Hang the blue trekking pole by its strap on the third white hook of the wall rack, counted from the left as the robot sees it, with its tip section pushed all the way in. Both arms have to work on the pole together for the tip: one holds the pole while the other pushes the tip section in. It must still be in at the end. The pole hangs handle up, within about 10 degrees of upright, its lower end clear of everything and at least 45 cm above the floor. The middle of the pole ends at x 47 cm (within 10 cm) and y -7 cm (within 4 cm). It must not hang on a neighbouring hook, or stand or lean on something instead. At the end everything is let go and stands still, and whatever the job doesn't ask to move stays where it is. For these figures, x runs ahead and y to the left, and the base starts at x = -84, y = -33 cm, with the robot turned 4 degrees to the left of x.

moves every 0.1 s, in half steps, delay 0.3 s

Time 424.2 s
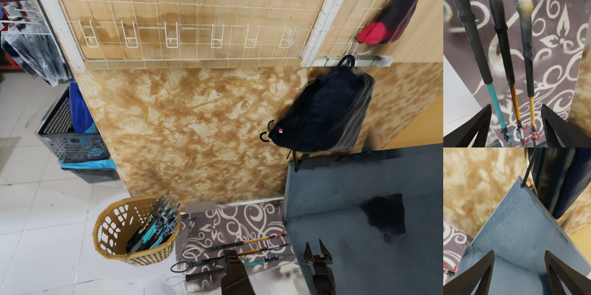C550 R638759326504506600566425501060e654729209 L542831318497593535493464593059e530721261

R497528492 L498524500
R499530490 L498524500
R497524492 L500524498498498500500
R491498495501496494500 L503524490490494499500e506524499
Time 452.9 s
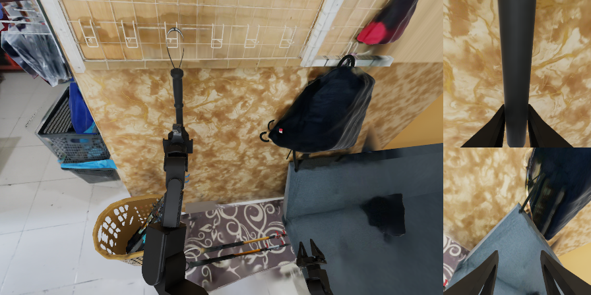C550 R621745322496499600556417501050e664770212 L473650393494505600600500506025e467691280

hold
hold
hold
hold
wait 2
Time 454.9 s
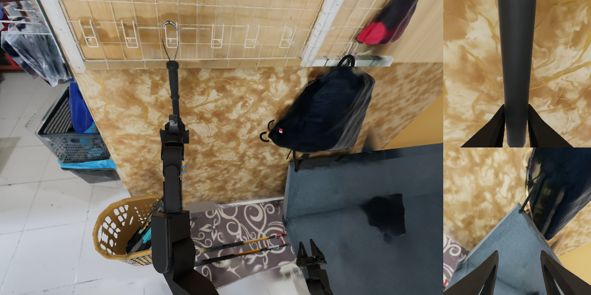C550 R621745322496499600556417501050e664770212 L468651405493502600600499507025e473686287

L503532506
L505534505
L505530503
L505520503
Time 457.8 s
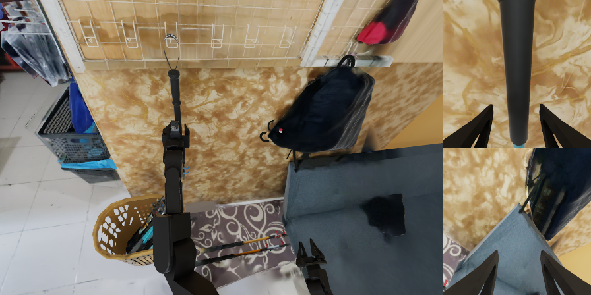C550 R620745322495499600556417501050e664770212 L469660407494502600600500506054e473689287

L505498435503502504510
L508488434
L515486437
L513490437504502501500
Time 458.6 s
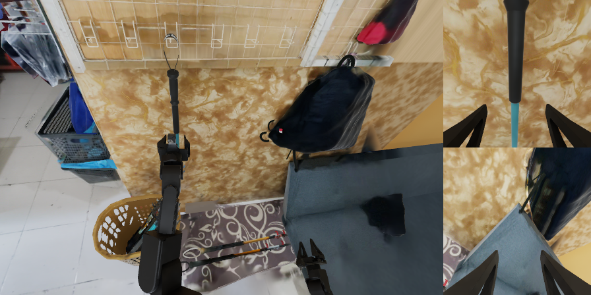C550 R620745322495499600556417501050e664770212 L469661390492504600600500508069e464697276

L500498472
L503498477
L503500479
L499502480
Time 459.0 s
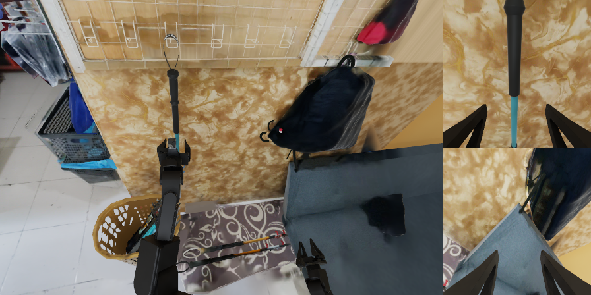C550 R620745322495499600556417501050e664770212 L469660385493503600600500507069e461699272

L497500480
L499500482
L500500488e499514494
L499502494
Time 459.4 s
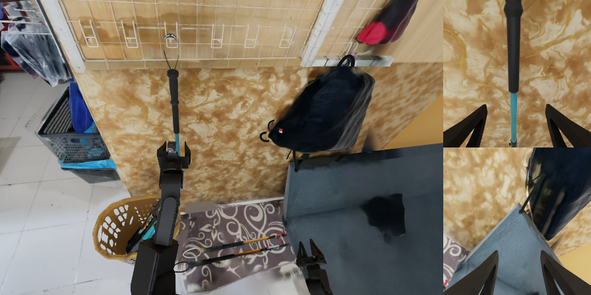C550 R620745322495499600556417501050e664770212 L470660382493503600600500507069e460700270

hold
L502504500
L502504500
L502504500
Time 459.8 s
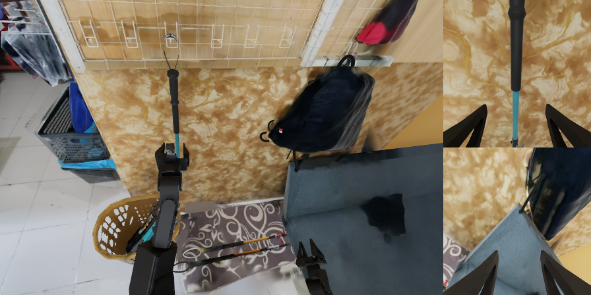C550 R620745322495499600556417501050e664770212 L469659380493503600600499507069e459700268

L502504500
L504504499
L504504499
hold
hold
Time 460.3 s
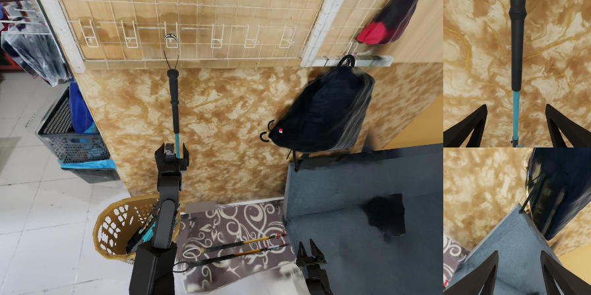C550 R620745322495499600556417501050e664770212 L469660380492503600600499508069e459701268

hold
L502504502
hold
hold
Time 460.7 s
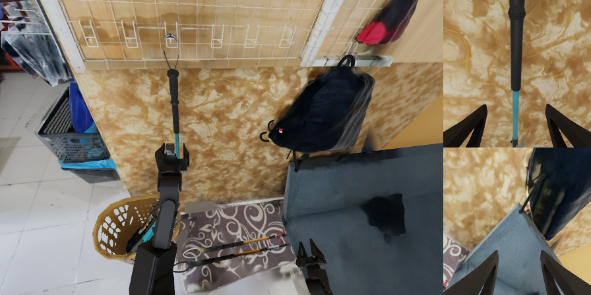C550 R620745322495499600556417501050e664770212 L469660380493503600600499507069e459701268

hold
hold
hold
hold
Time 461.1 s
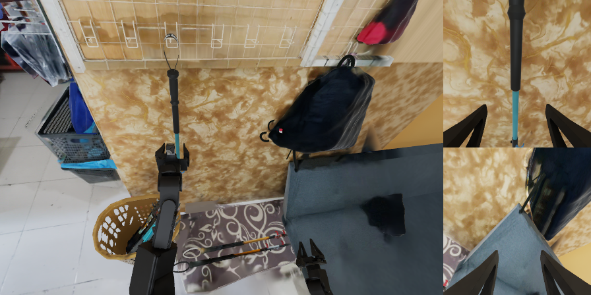C550 R620745322495499600556417501050e664770212 L469660380493503600600499507069e459701268

hold
hold
hold
hold
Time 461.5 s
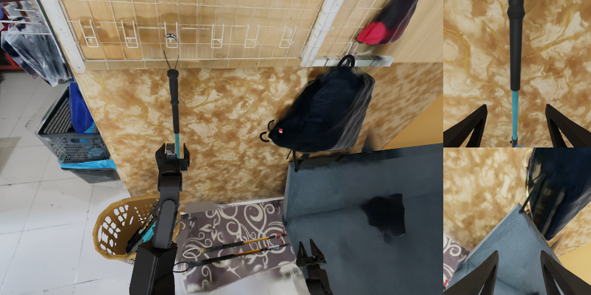C550 R620745322495499600556417501050e664770212 L469660380493503600600499507069e459701268

done
